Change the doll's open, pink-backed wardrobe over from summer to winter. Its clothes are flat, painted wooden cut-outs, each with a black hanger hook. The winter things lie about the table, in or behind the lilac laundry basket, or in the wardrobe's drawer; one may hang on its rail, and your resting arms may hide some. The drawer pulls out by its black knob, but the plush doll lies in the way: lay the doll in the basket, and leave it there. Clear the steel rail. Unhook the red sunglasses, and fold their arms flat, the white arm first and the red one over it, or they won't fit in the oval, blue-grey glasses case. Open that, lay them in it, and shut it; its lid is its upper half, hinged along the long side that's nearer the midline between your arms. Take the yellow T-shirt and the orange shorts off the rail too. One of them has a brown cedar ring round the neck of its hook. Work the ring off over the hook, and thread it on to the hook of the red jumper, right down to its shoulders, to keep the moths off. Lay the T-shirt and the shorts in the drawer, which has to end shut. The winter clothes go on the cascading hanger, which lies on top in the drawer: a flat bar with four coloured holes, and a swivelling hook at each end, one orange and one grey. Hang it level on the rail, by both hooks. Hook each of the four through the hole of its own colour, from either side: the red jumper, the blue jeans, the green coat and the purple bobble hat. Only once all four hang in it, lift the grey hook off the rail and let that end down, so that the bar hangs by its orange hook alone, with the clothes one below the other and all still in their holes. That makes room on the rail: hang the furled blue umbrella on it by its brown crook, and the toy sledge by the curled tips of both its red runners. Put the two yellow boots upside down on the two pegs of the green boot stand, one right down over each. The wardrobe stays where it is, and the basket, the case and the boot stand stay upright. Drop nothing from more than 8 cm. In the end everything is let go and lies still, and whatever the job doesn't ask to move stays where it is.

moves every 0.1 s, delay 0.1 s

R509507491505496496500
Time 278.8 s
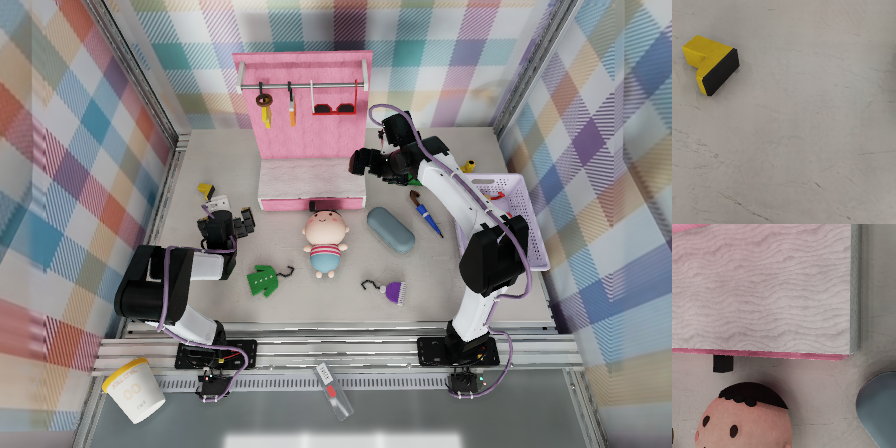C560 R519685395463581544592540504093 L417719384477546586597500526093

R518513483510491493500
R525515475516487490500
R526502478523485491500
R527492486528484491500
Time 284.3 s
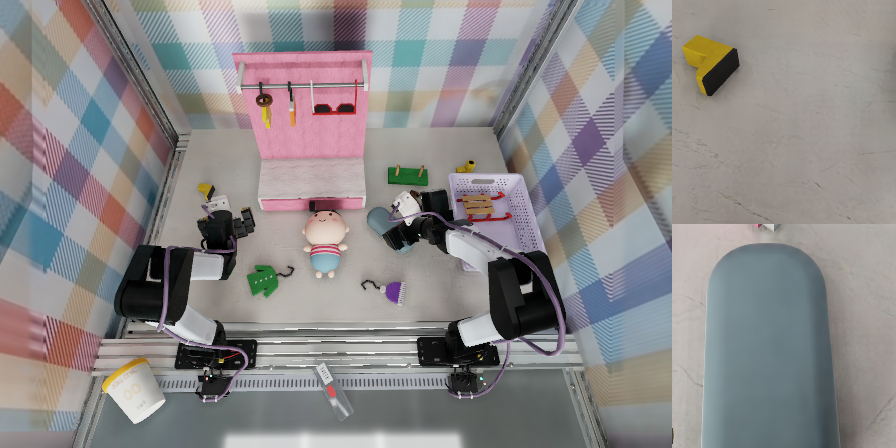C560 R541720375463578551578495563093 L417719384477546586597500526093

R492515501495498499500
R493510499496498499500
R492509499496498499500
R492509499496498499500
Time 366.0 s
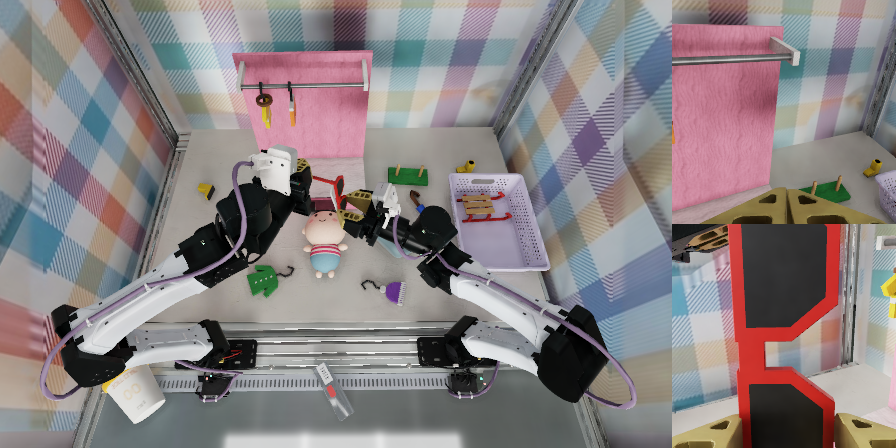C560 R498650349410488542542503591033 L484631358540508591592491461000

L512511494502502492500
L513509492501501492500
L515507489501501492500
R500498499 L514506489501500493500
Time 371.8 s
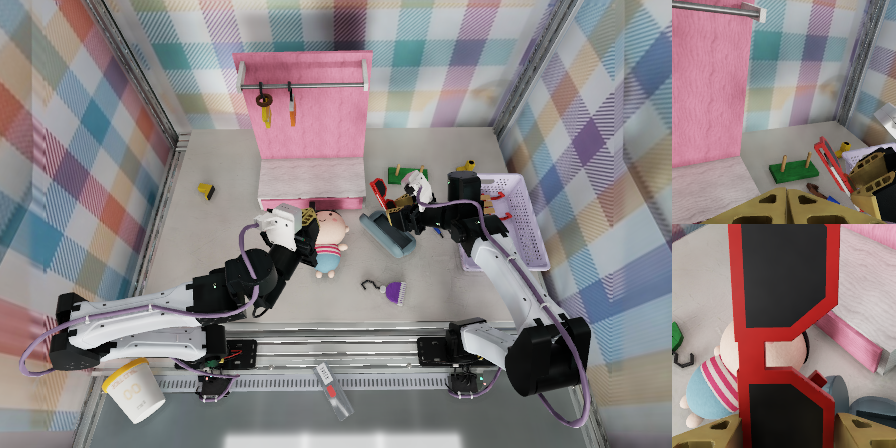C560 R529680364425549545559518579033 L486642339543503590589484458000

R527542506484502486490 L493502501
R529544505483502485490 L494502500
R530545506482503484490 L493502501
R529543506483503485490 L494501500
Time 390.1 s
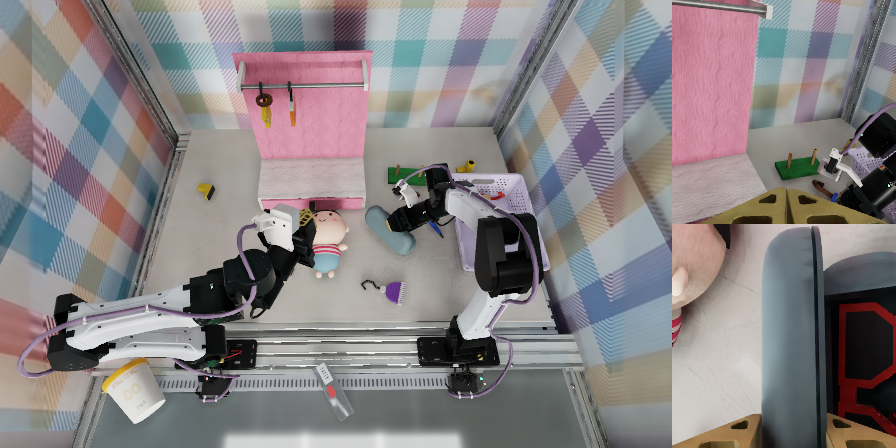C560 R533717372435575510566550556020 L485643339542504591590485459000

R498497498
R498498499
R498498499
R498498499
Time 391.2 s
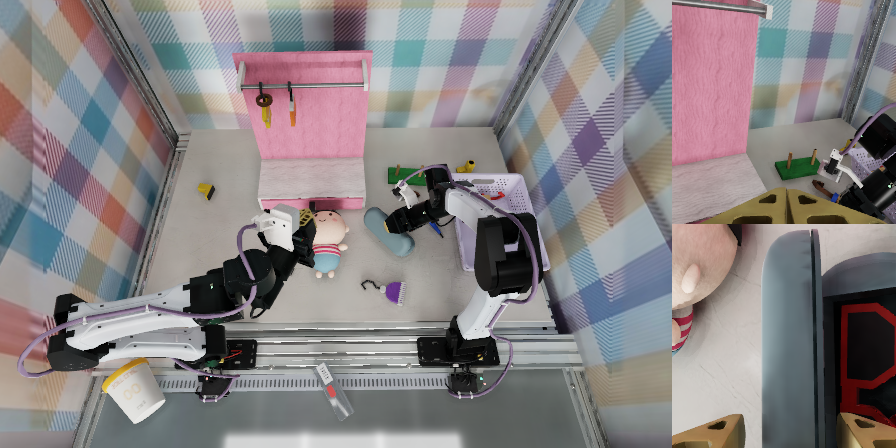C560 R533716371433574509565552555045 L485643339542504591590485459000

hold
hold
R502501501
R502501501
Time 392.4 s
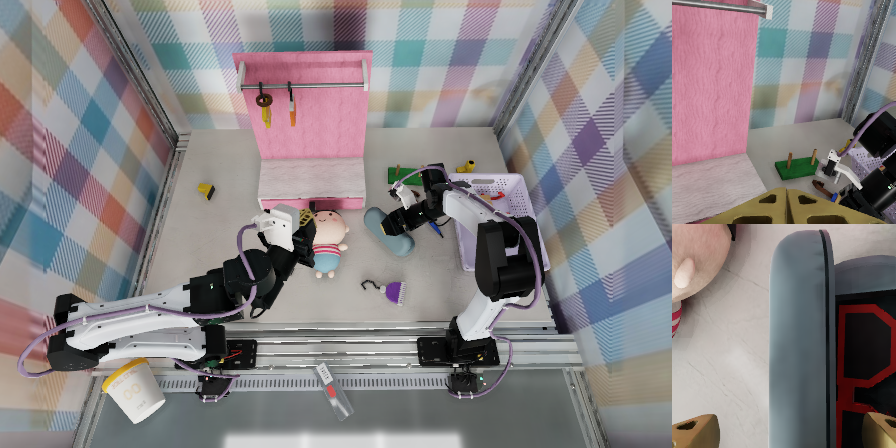C560 R532715371440579512568542560056 L485643339542504591590485459000

R512497509521504477500
R513499511522505476500
R513497512523505476500
R512496513518505483500
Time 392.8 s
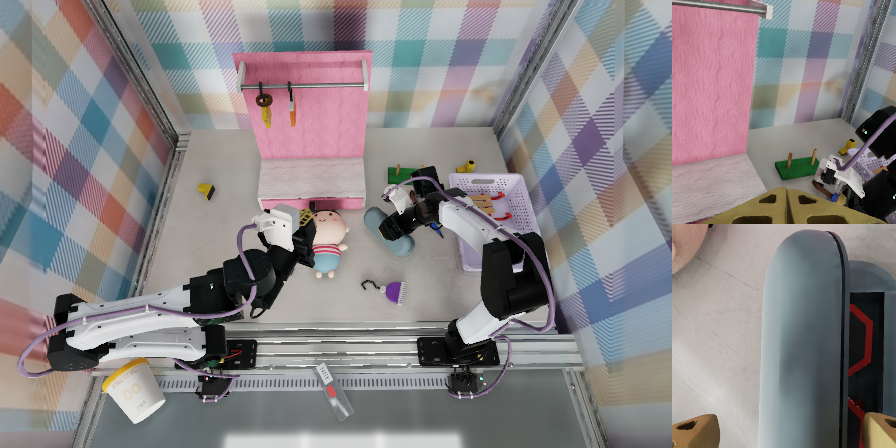C560 R533715370456586525572518567056 L485643339542504591590485459000

R512495514514505489500
R511496513510505494500
R509497510508505496500
R507497508507504497500
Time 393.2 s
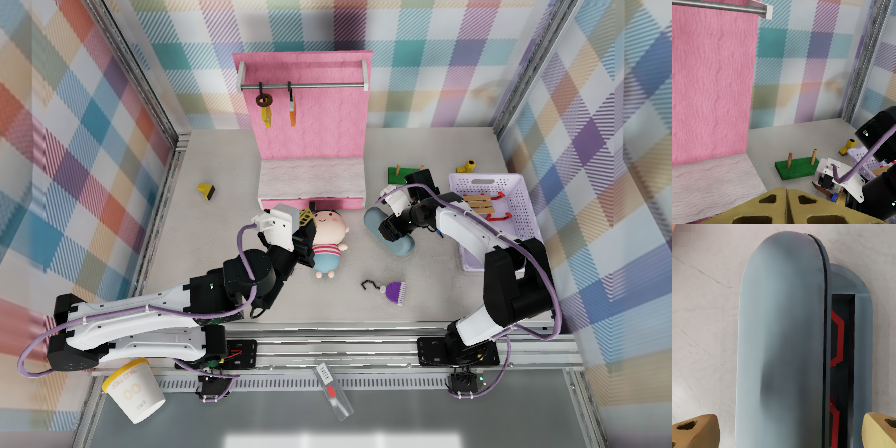C560 R534715371465588532574505567056 L485643339542504591590485459000

R506496508507504497500
R506496508507503497500
R506495508507503498500
R505495507507503498500
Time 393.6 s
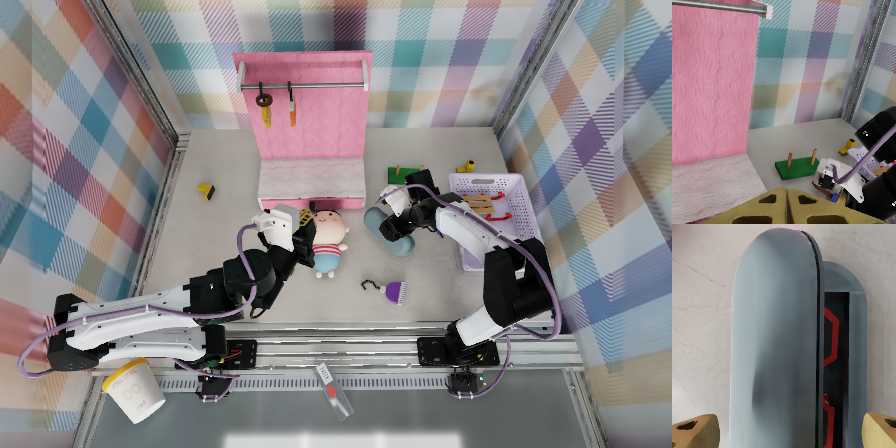C560 R535715372466588533574504567056 L485643339542504591590485459000

R505495507506503498500
R505495507506503498500
R505495507507503498500
R505495507507503498500
R505495507506503498500
R505495507506503498500
R505495507506503498500
R505495507506503498500
R505495507506503498500
R504496506506503499500
R503497505505502499500
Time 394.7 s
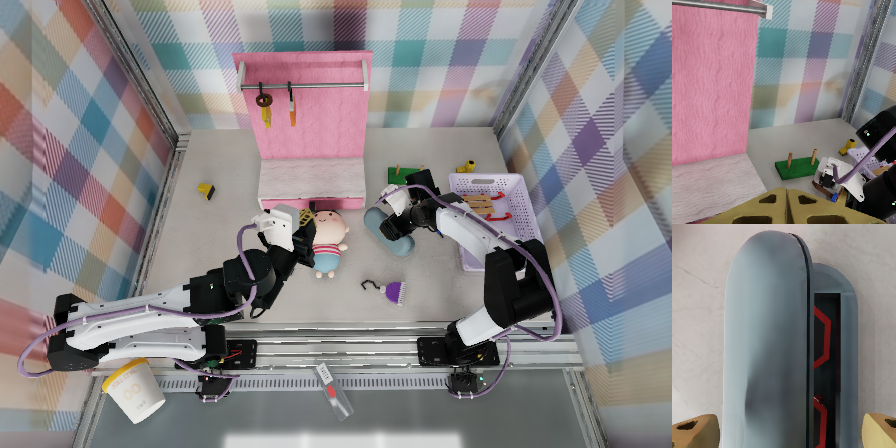C560 R536714372467588535575502566056 L485643339542504591590485459000

R501499503503501500500
R500500503
hold
hold
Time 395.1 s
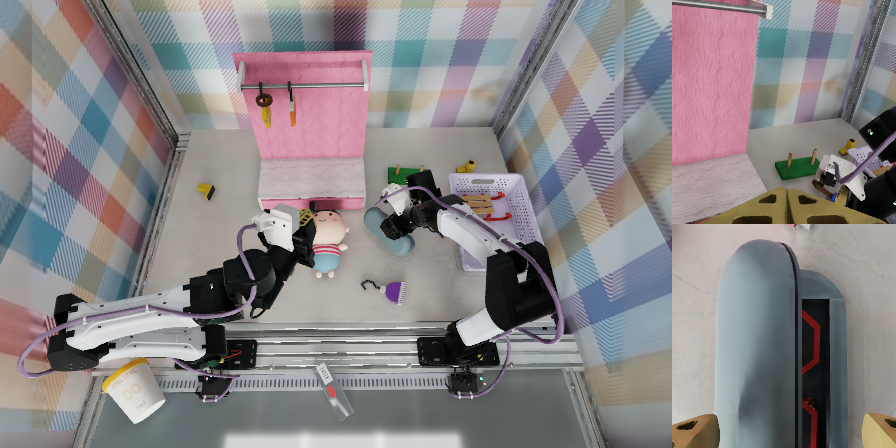C560 R536714373468587538575499566056 L485643339542504591590485459000

hold
hold
R504503503502500500500
R508505506504500501500
R511506509505499501500
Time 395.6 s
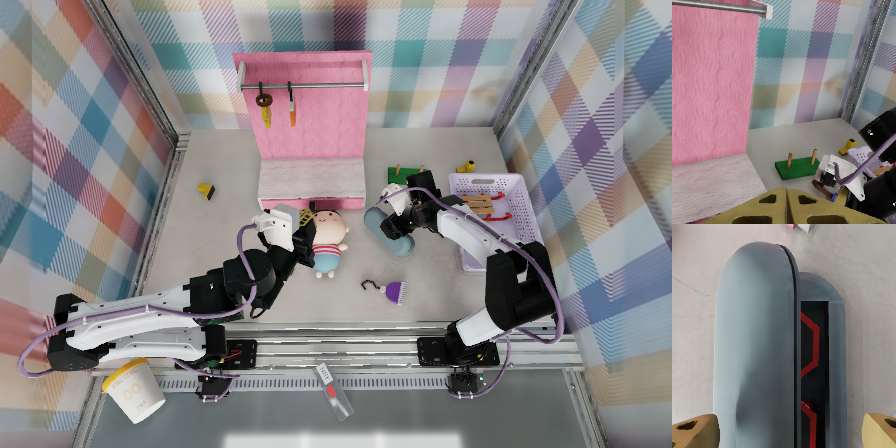C560 R536714373468586539575499566056 L485643339542504591590485459000

R512505512507498501500
R511504513507498502500
R508506512505497502500
R506508511502498502500
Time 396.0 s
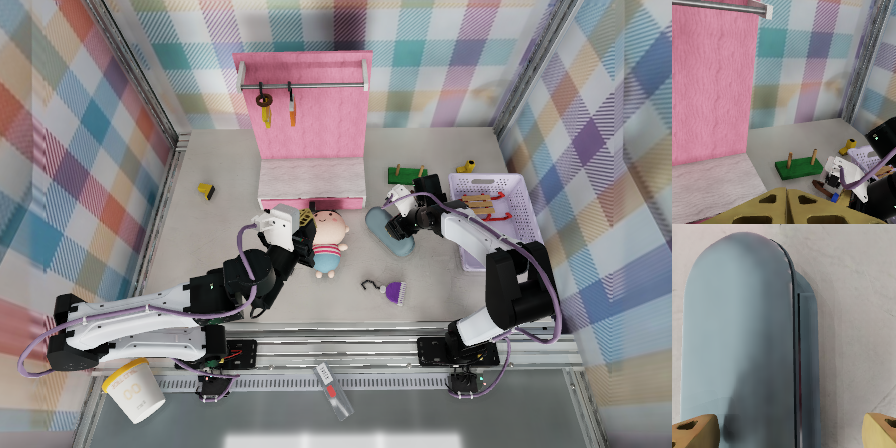C560 R541717376469584544576495564056 L485643339542504591590485459000

R504511510500498502500
R503516507497498501500
R502518505495498501500
R501517503495499501500
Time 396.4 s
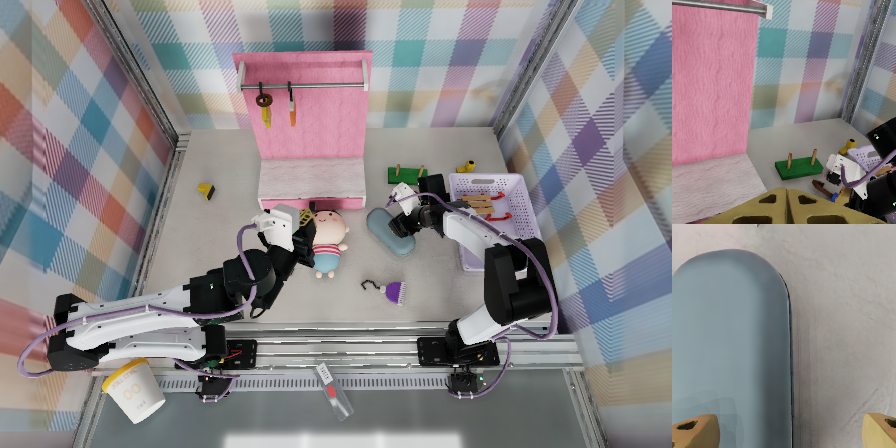C560 R543719378469584545577494564056 L485643339542504591590485459000

R499514504495499502500
R498512504496499502500
R499512505496499502500
R499509506497499502500
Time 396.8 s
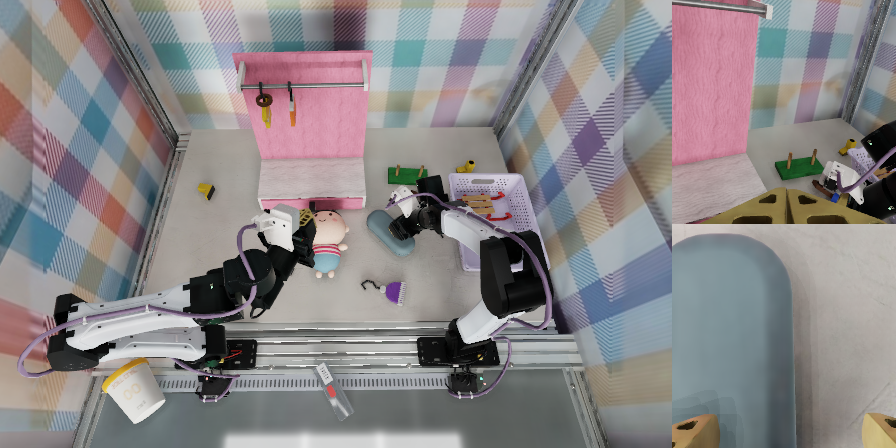C560 R544723378470586541577496564056 L485643339542504591590485459000

R498506506497499502500
R498504505498498502500
R498504505
R498504504
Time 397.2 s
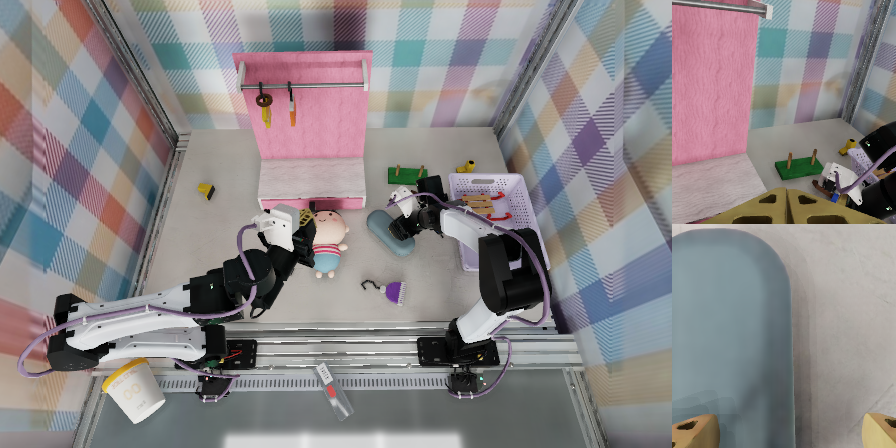C560 R544724378470586540577497564056 L485643339542504591590485459000

R498504504
R498504505
R498504504
R499504503
R499504502
R499504502
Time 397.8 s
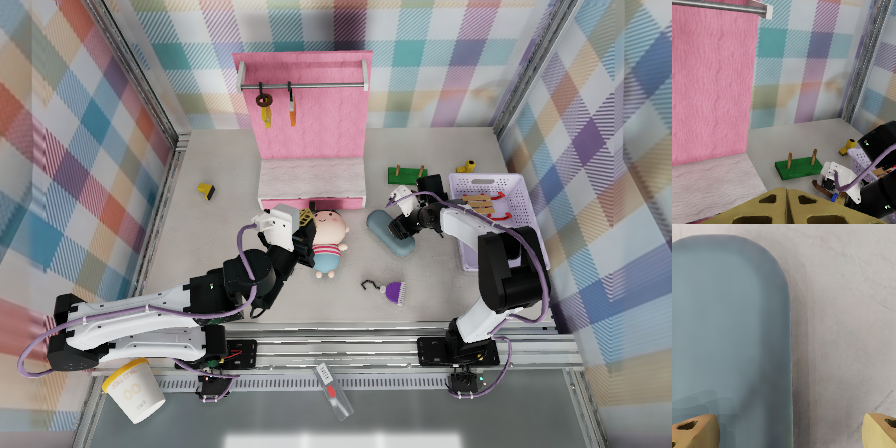C560 R543724379469586540577498564056 L485643339542504591590485459000

R499504502
R499504502
R499504502
R500504500
R500504499
R501503498
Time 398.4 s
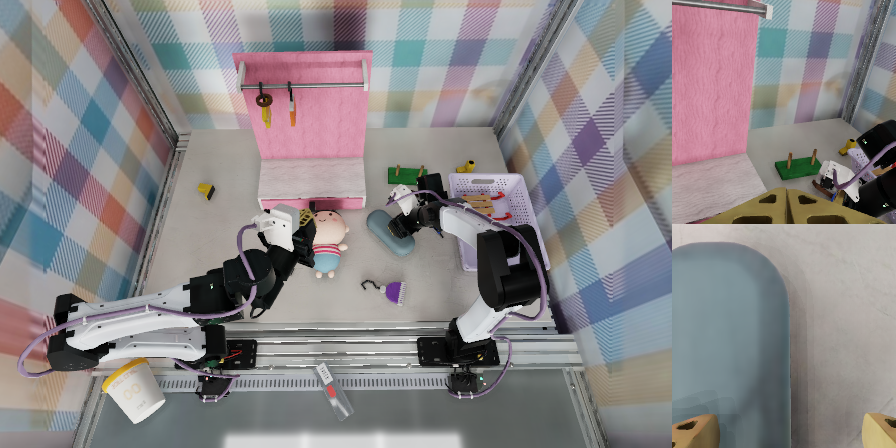C560 R543724380468586540576499565056 L485643339542504591590485459000

R501504498
R500480496498501499500
R498456493
R504446495498508500500
R510442495499515501500
R519461494497522501500
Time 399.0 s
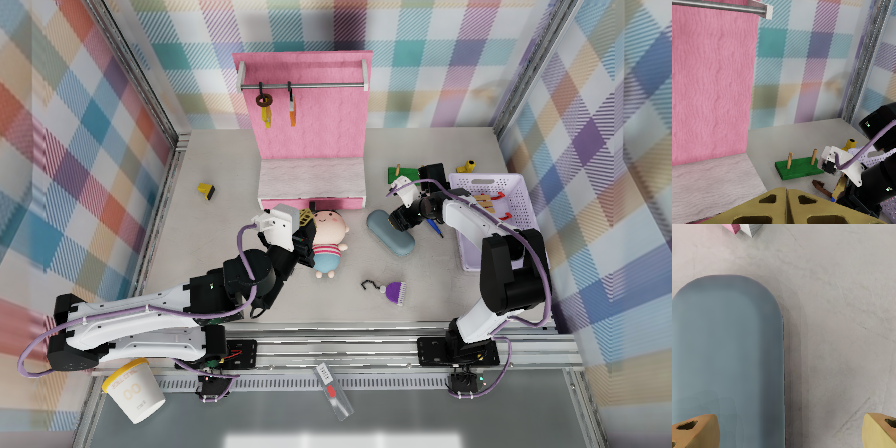C560 R543711382468585543578498562056 L485643339542504591590485459000

R524480493494527501500
R528491496493530502500
R531490500495532502500
R531487503497532502526
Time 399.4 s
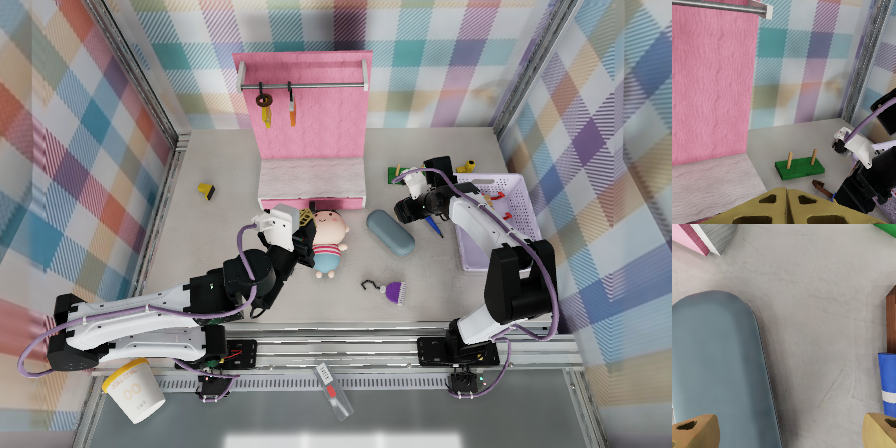C560 R549708382477587544590503543056 L485643339542504591590485459000

R530484505498532502526
R529483506499532502514
R530484506499533502500
R530486505499533502500
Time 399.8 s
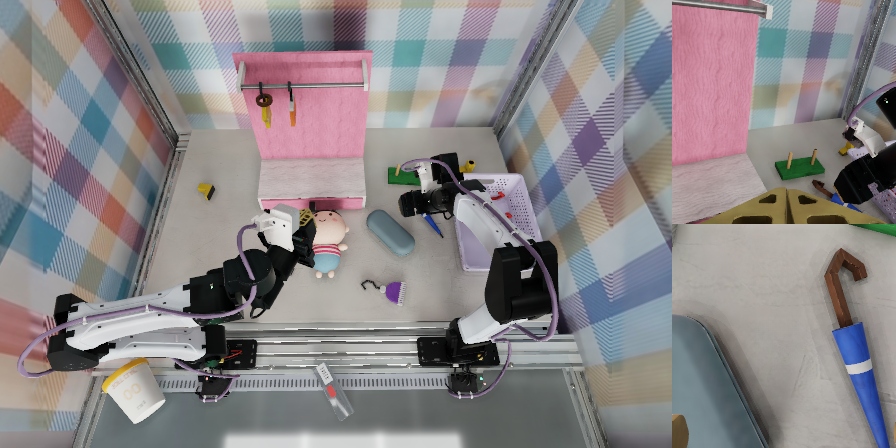C560 R556706385487587548598506517081 L485643339542504591590485459000

R531489504498533502500
R531491504497533502500
R532494504497533502500
R532497503496532502500
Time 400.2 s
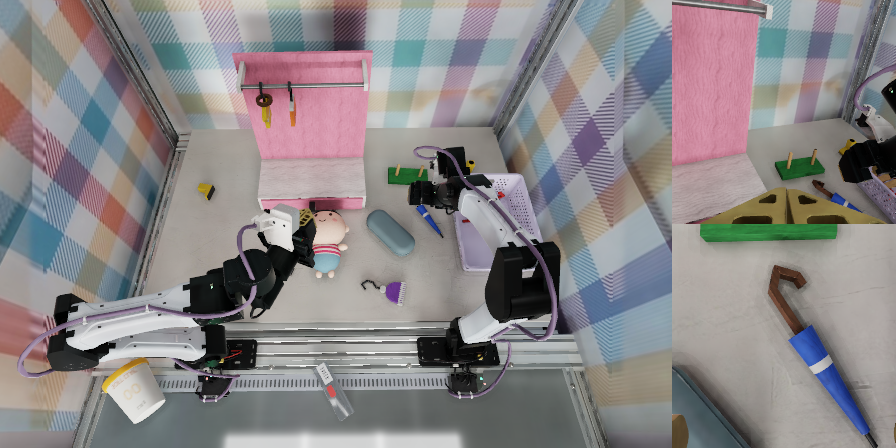C560 R564703388498587550599509489081 L485643339542504591590485459000

R532499501496532502500
R532499501496532502500
R531499501496533502500
R531500501496533503500
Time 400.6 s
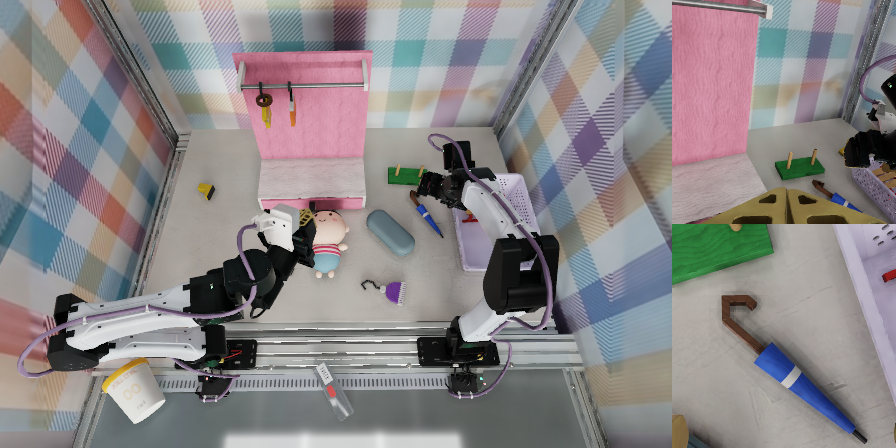C560 R571703390506588547593512465081 L485643339542504591590485459000

R531500500496533503500
R532502499496533503500
R532502498496532502500
R531503497496532502500
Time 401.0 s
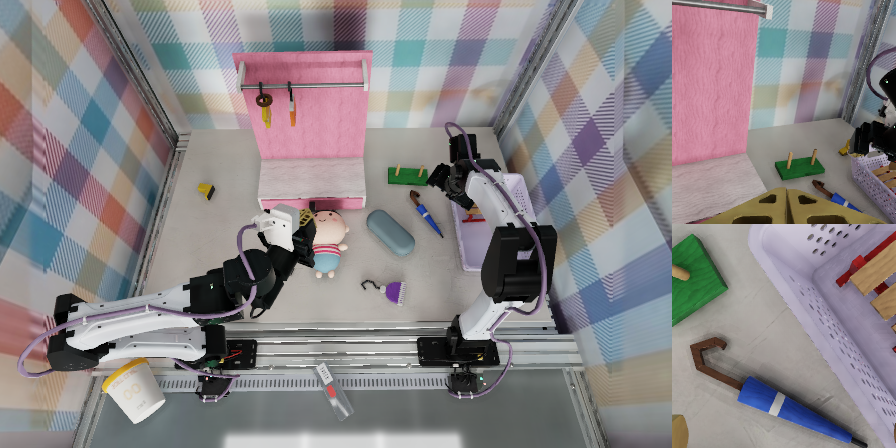C560 R578704393514589543579516441081 L485643339542504591590485459000

R531504497496532502500
R531504496496532503500
R531504496496532503500
R531504495496532503500
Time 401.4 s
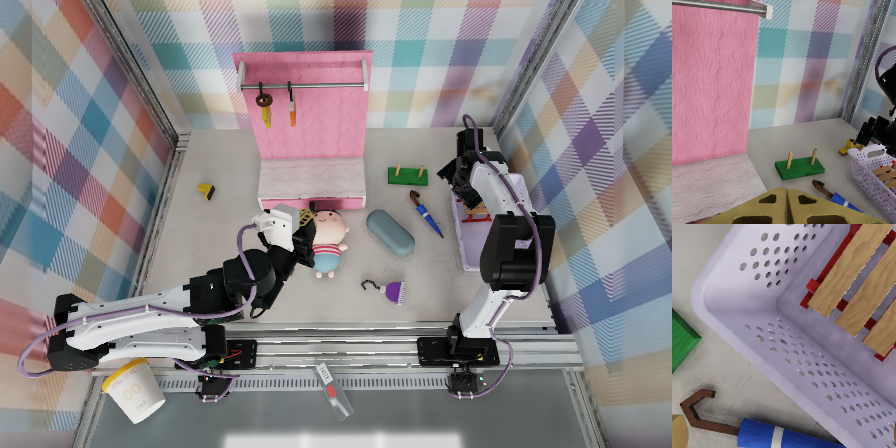C560 R586705395520591537559519421081 L485643339542504591590485459000

R530504495495532503500
R530507494494532503500
R530509493494532502500
R522508489494524501500
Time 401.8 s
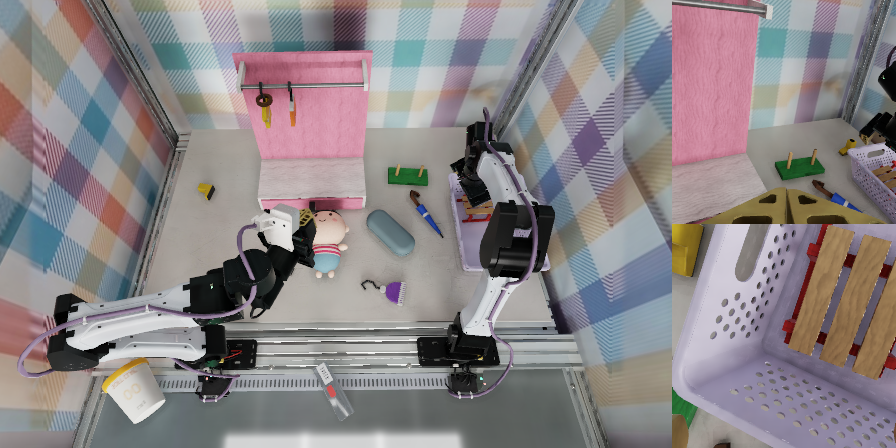C560 R595707399524593529530521407081 L485643339542504591590485459000

R516511486492517499500
R512512486492512499500
R512513488492510498500
R512513488492509498500
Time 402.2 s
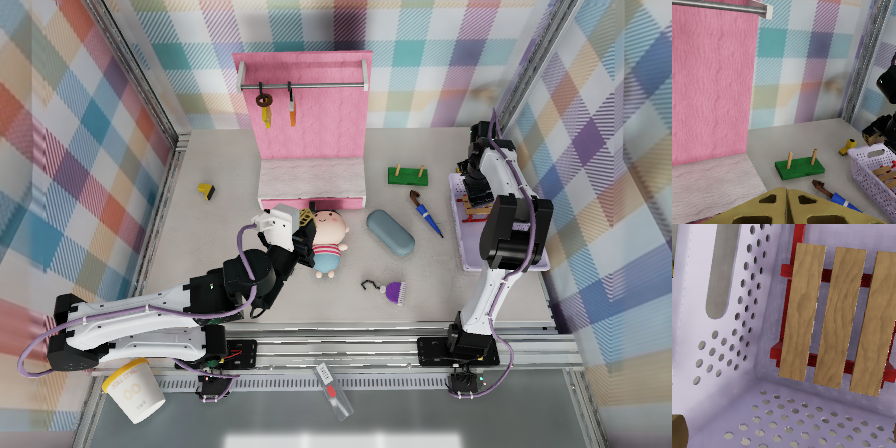C560 R598711398525594524520519404081 L485643339542504591590485459000

R512510488492508497500
R511507489493507497500
R511507489493507497500
R511507489492507497500
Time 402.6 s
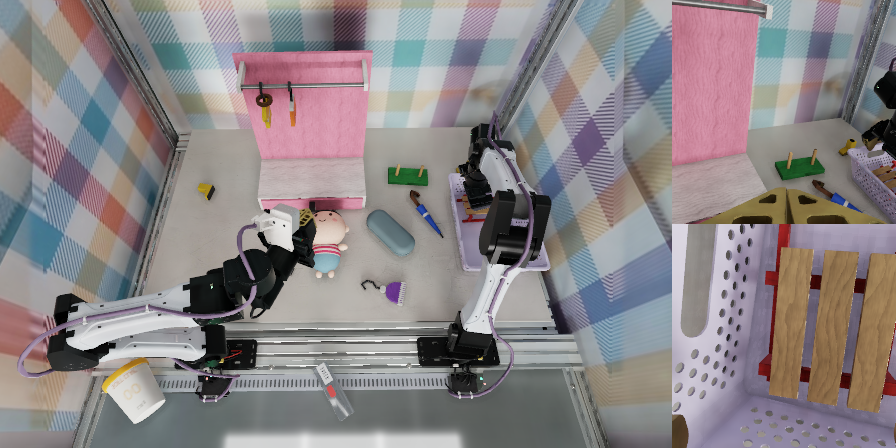C560 R599714399525595520516517403081 L485643339542504591590485459000

R510507488492506497500
R509505487493505497500
R508502486494505497500
R507501486494505497500
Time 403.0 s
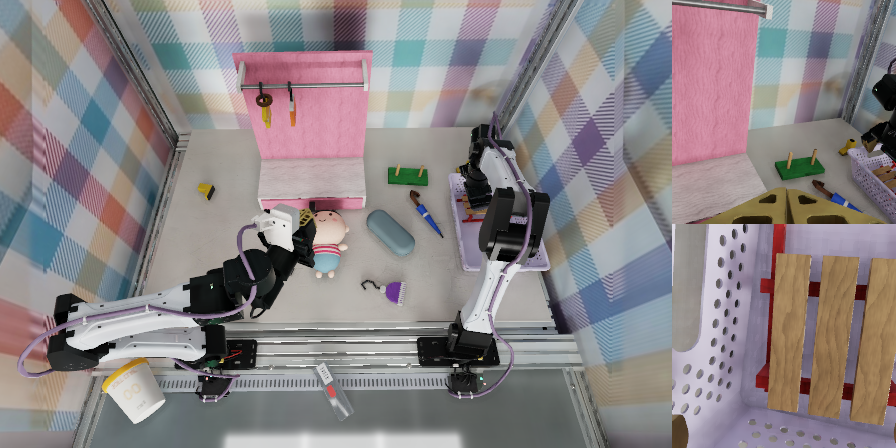C560 R600716399525595518514515402081 L485643339542504591590485459000

R507501487494504497500
R506501487494504497500
R506501487494504497500
R506501487494504497500
R506501487494504497500
R506501487494504497500
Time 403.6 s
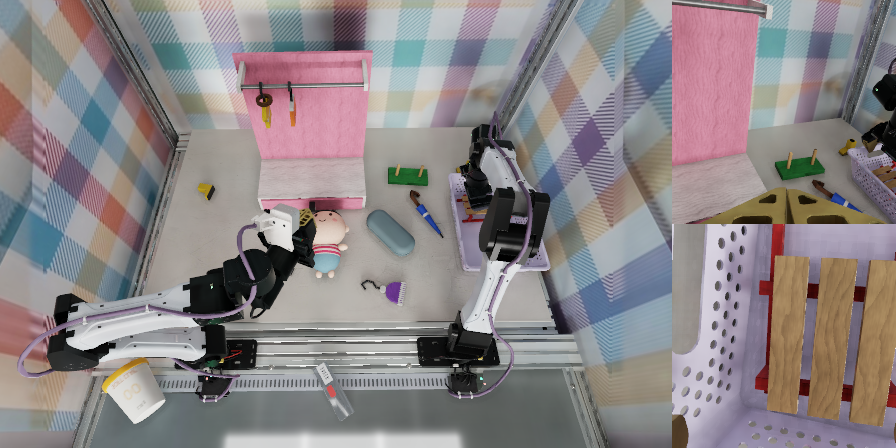C560 R600716399525595518513515402081 L485643339542504591590485459000

R506501488495503497500
R504500491496502497500
R503500494497501498500
R502500496
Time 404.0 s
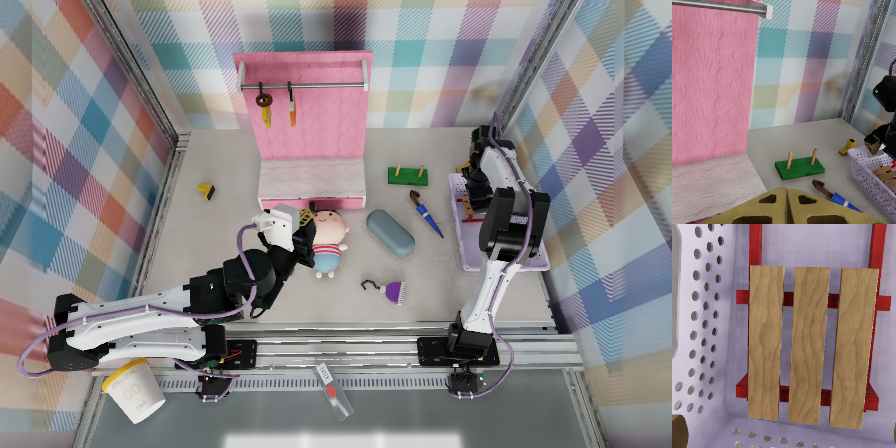C560 R602716396527595514511511401081 L485643339542504591590485459000

R501500498
hold
hold
R504511497497501500500
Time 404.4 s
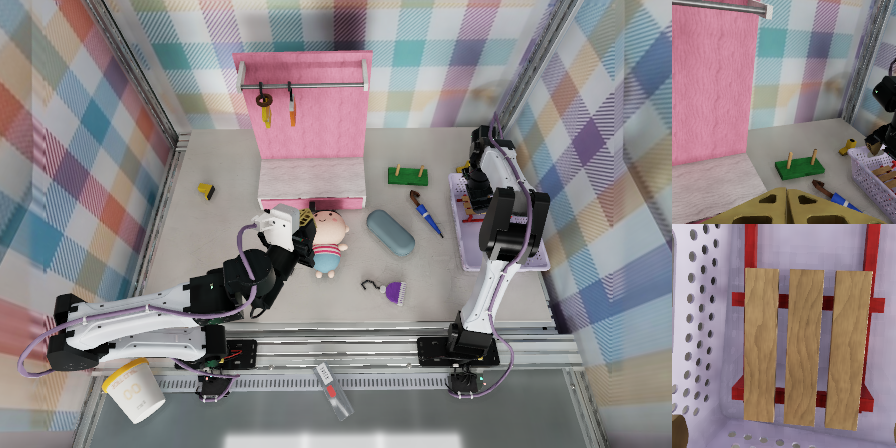C560 R602716396528595513511510401081 L485643339542504591590485459000

R507519497495502501500
R508523497494502501500
R507521498495502501500
R505515499496501501500
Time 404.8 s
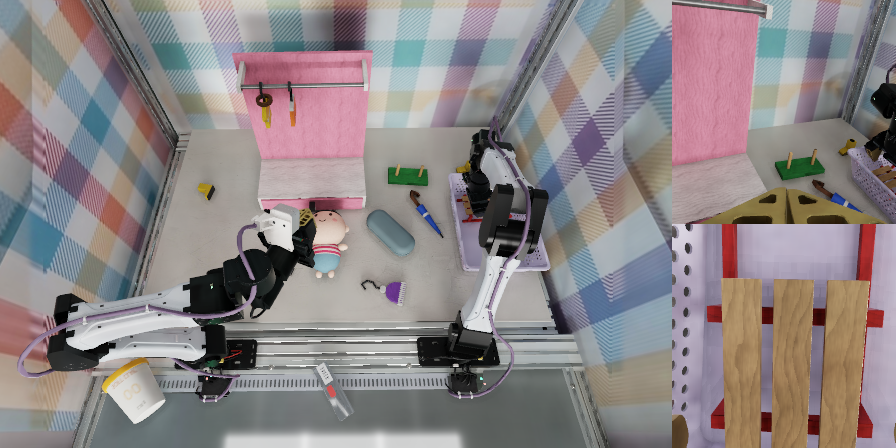C560 R604723395527596506509504400081 L485643339542504591590485459000

R502507500
R502506500
R502507499498500500500
R502509499
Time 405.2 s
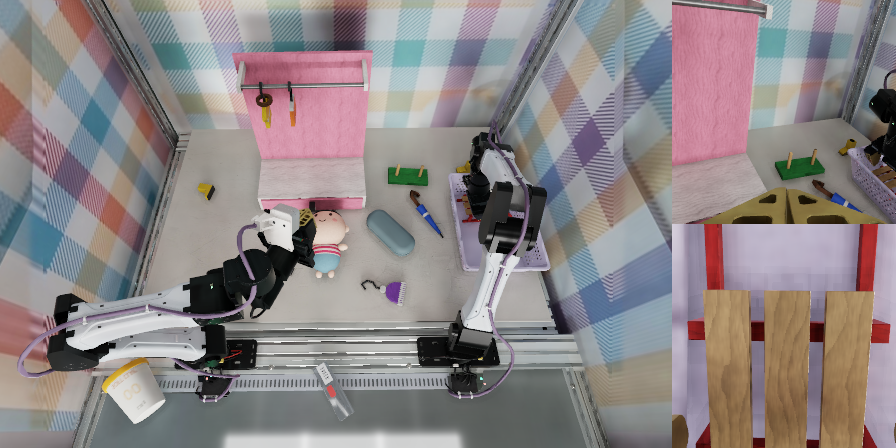C560 R605725395527596505508503400081 L485643339542504591590485459000

R502511500497501501500
R503510500
R503509500
R502507498498500500500
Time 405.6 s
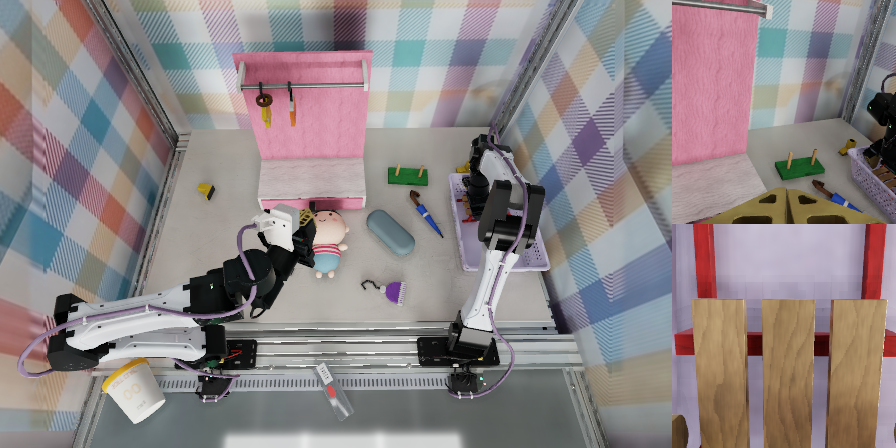C560 R606728395526596502507500400081 L485643339542504591590485459000

R500505499
R500504499
R500502500
hold
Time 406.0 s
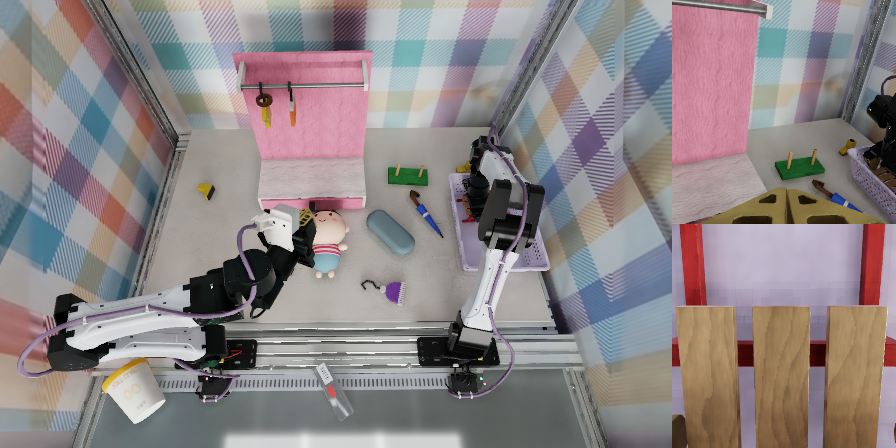C560 R606729395526596501507499400081 L485643339542504591590485459000

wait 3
R499503499
R499505499499500500500
R499504499
R499504499
R499502500500500500460
R499501500500500500460
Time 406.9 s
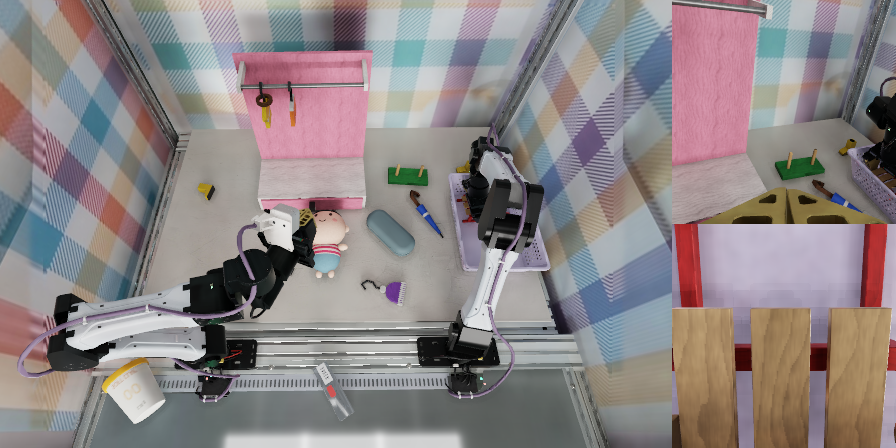C560 R606730395526596500507498400065 L485643339542504591590485459000

R499501500500500500460
R499501500500500500460
R499501500500500500460
hold
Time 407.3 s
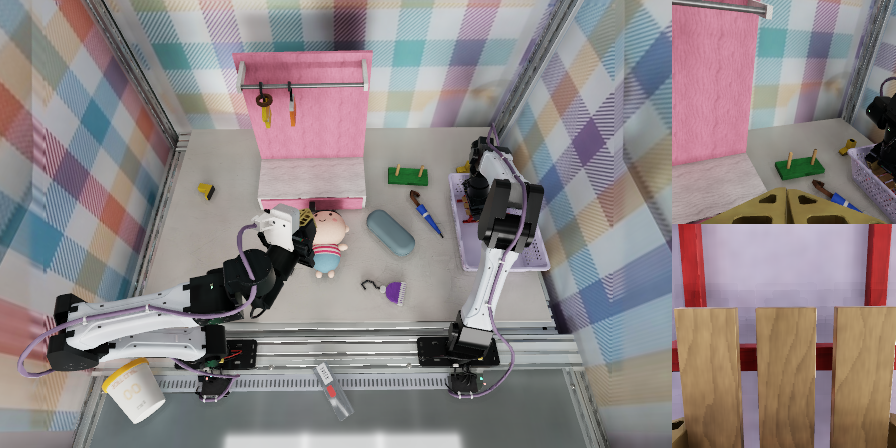C560 R606730395526596500507498400065 L485643339542504591590485459000

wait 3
R499486500
R499470500501500500490
R499447500503500499490
R499429498505500499490
R492418492507499498490
R491431490506499498490
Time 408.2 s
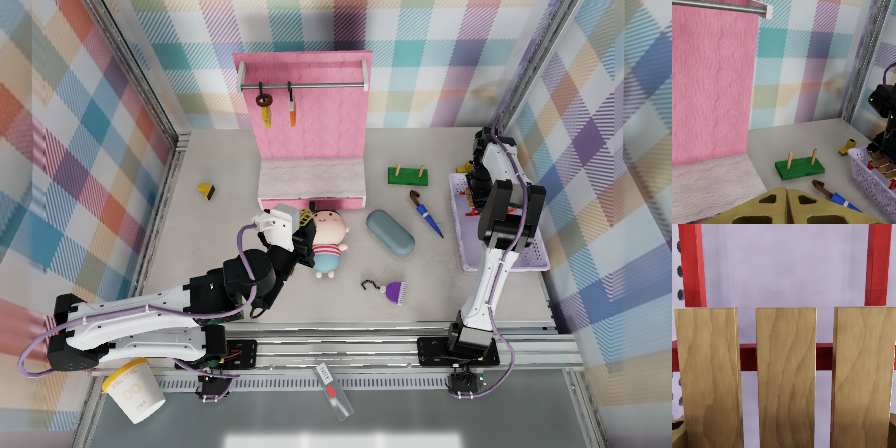C560 R607718397527596503507501400065 L485643339542504591590485459000

R486428485507498498490
R475444482505496499490
R464454478504494499490
R458460476504493499490
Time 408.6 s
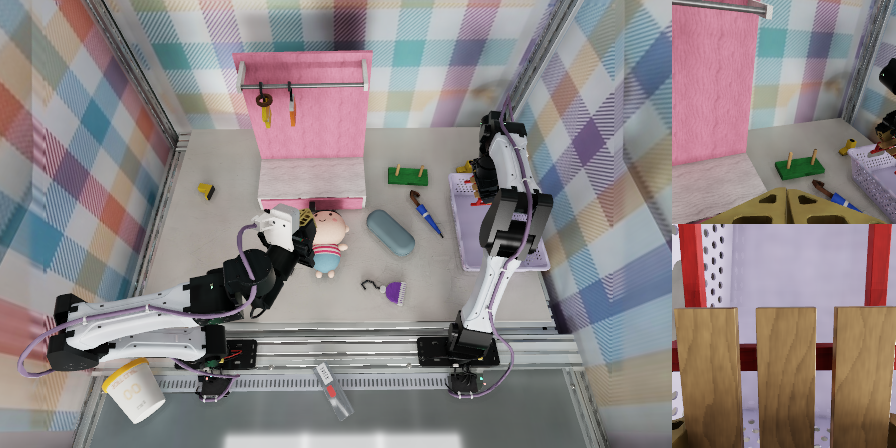C560 R603704395528596508508506401065 L485643339542504591590485459000

R467471477503495499490
R470477474502494499490
R470481472502493499490
R465480469503491498490
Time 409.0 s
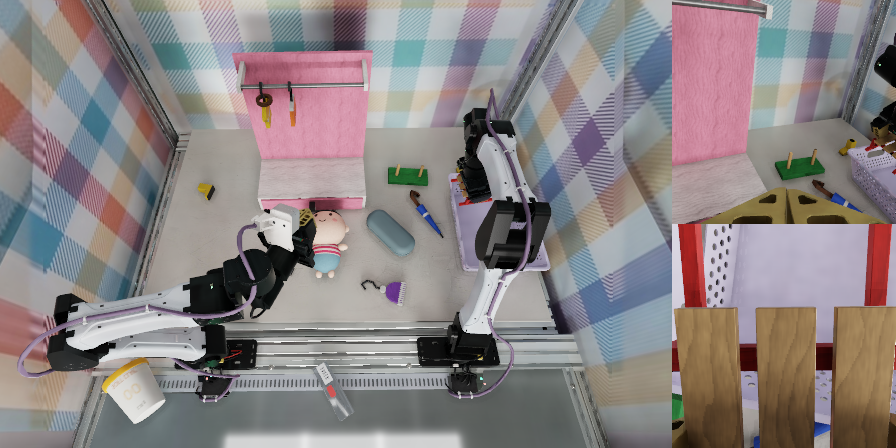C560 R592698390528595512516507402065 L485643339542504591590485459000

R470479476504492499490
R472482475505488498490
R474487471505486498490
R476490471504485497490
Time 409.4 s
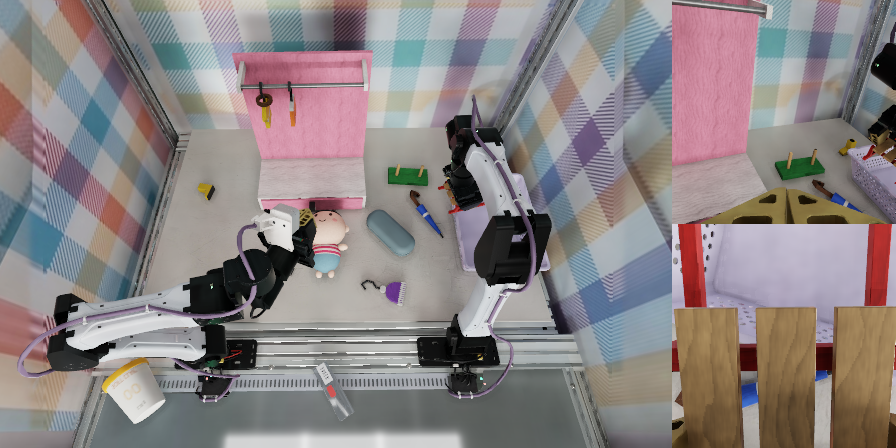C560 R581695382528595514526507404065 L485643339542504591590485459000

R473490474507479497490
R474492475508475497490
R475498471508472496490
R476498472508471496490
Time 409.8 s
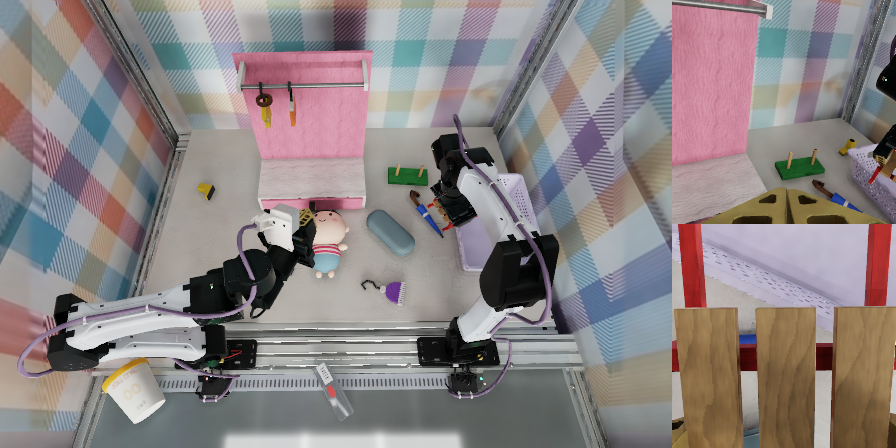C560 R572696369527594519547505412065 L485643339542504591590485459000

R477499475509470496490
R477500476508470496490
R477501476508470497490
R477502476508470497490
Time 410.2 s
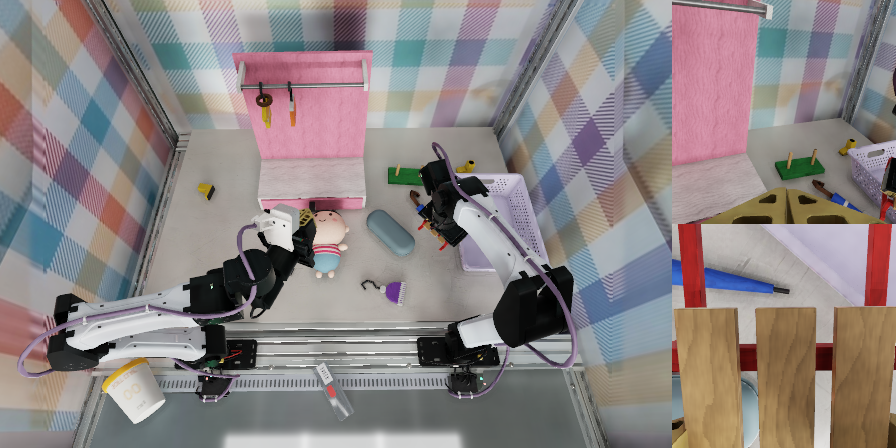C560 R566699359524593527567505426065 L485643339542504591590485459000

R477503475508470497490
R478504475508470497490
R481508474508470498490
R485512473507470498490
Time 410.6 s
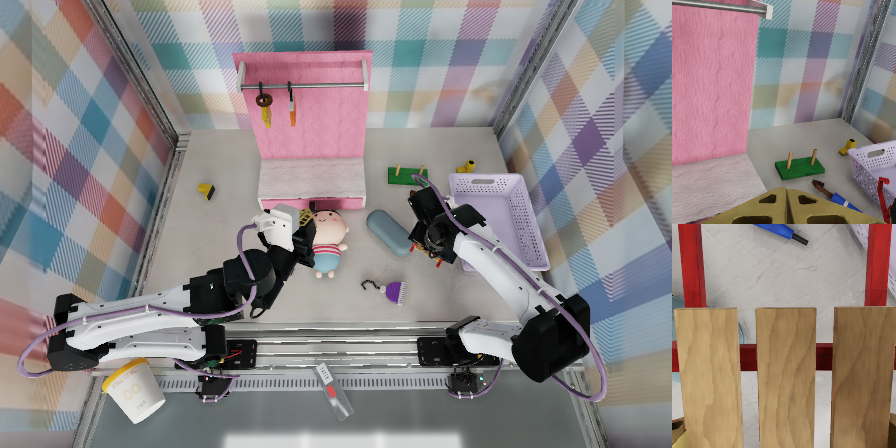C560 R558702347516592536588503452065 L485643339542504591590485459000

R495519475507474499490
R501524479506476501490
R505526483506479502490
R498515492505483504490
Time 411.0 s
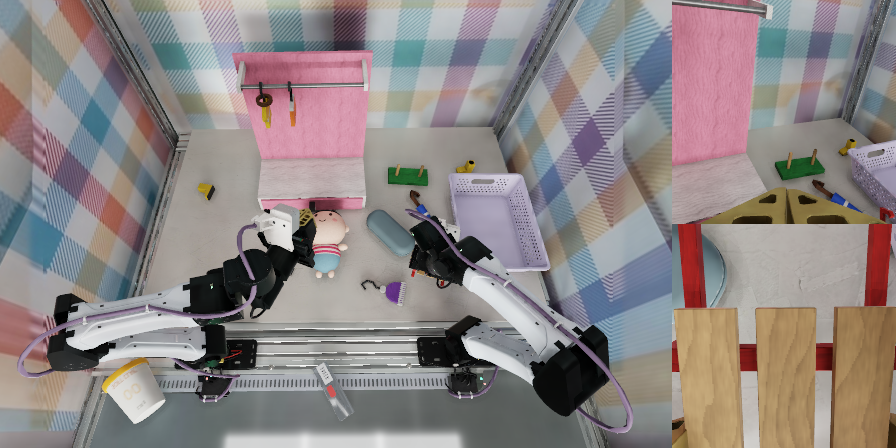C560 R560710338512591539596500471065 L485643339542504591590485459000

R498512498505486505490
R499511501505488506490
R501514498505490506490
R499512498505490506490
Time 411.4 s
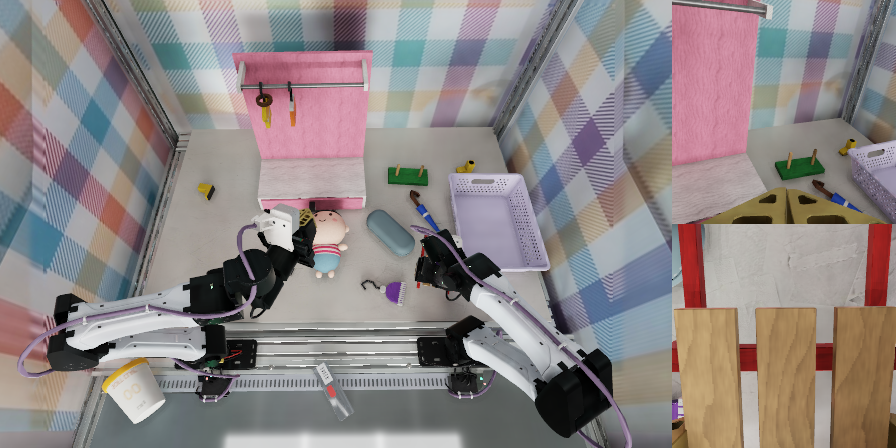C560 R563716335509591540598500479065 L485643339542504591590485459000

R496509501505490506490
R495507503505491506490
R495505504505491506490
R494504504506492506490
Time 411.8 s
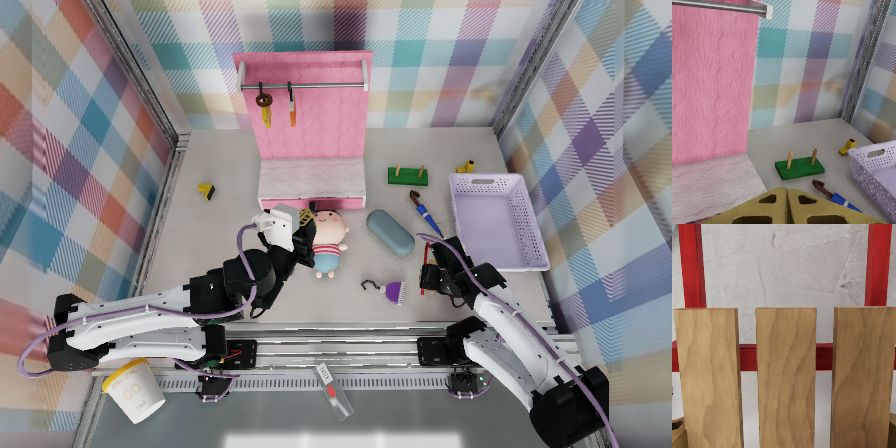C560 R566720332506592539599501483065 L485643339542504591590485459000

R494504504506492505490
R494505504506492505490
R494503505505493505490
R493501506506494505490
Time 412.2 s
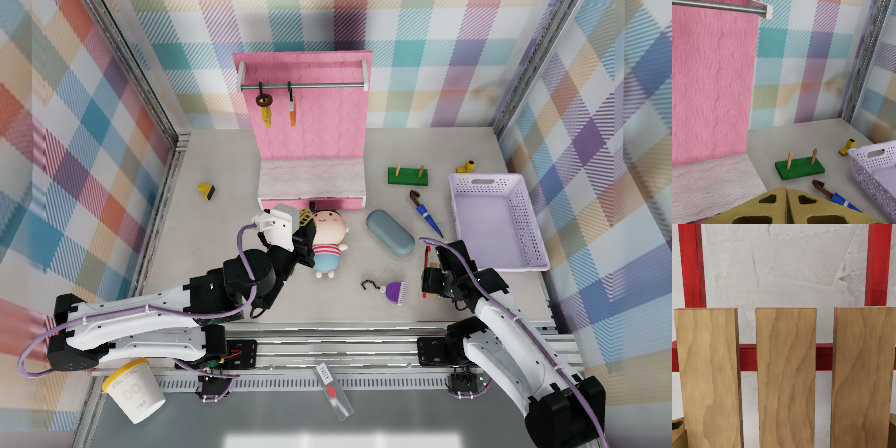C560 R567722331504592539599501486065 L485643339542504591590485459000

R491498507506494505490
R490498507506495505490
R491498507506496505490
R491498507506496505490
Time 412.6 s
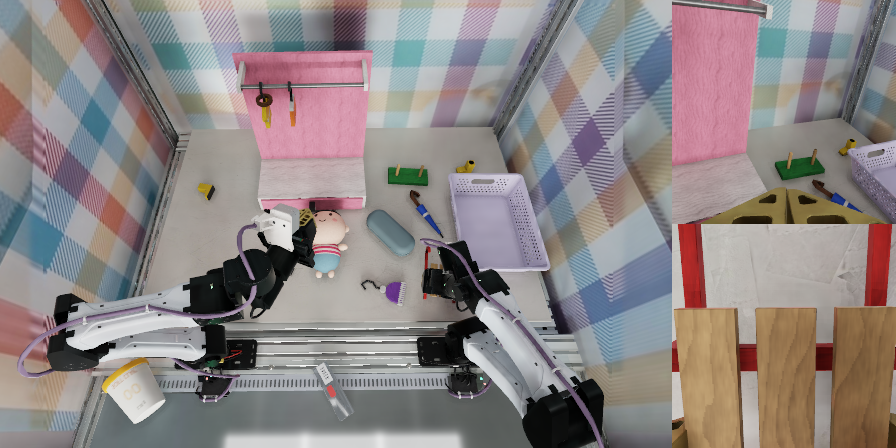C560 R567722331504592539599501487065 L485643339542504591590485459000

R491498507506496505490
R491498507506496505490
R491498507506496505490
R491498507506496505490
R492498507505496504490
R494498506504497503490
R497499504502498502490
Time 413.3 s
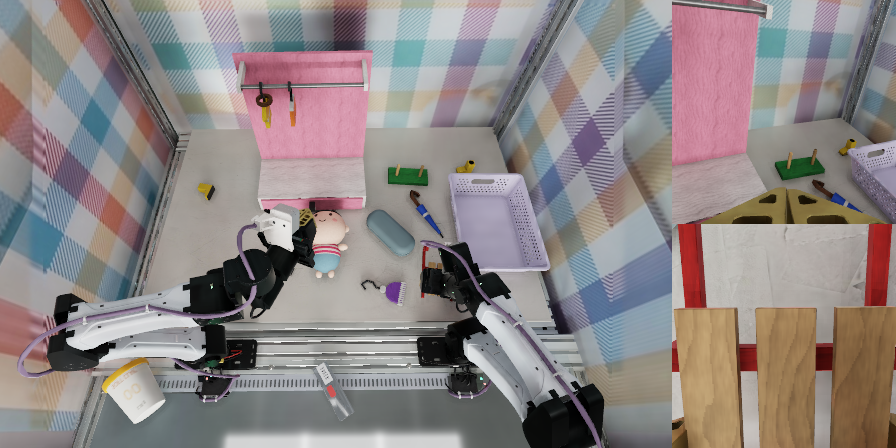C560 R565721332499590543599506490065 L485643339542504591590485459000

R498500502
hold
hold
hold
